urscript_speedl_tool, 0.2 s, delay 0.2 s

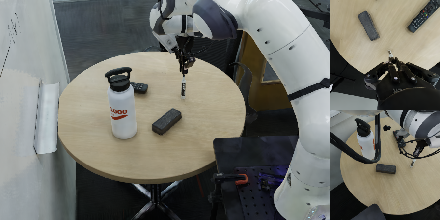R 63 866 1202, 0 100 0, -44 0 90, 18. Camera 1010, -1 67 75, 100 1 0

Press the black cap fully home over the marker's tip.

speedl(in_tool([-0.001, 0.000, 0.026, 0.00, 0.00, 0.00]), a=5)
rq_move(255)
